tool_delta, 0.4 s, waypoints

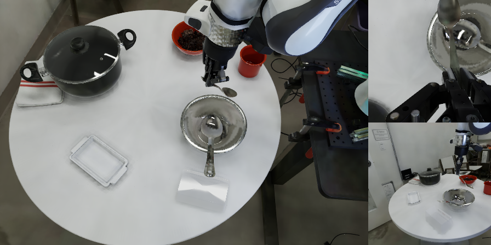R 70 598 438, -11 99 -1, 28 2 -96, 15. Camera 814, 1 89 46, 100 -1 0

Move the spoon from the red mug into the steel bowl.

R429545568498510501485
